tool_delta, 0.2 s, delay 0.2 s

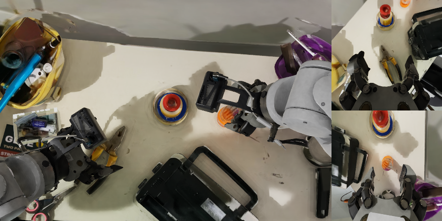R 141 828 170, -35 93 12, 33 0 94, 71. L -125 844 101, 63 67 40, 54 0 -84, 102. Camera 925, 0 98 20, 100 0 0

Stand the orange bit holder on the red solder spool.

R490500528500500500501 L500500500500500500501
